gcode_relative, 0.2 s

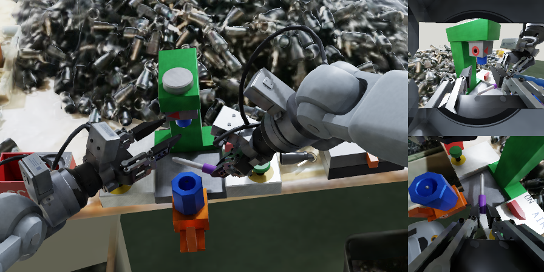R 647 -19 57, 30 54 -79, 87 -49 0, 16. L 677 57 138, 56 -83 0, -83 -56 -2, 45. Camera -4 -1 850, 68 0 -73, -8 -99 -7

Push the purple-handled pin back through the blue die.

T1 G91 G1 X-13.3 Y-22.0 Z13.0 A0.2 B0.0 C3.8 S0.0
T2 G91 G1 X-30.0 Y22.8 Z-4.2 A2.3 B2.4 C2.4 S34.2
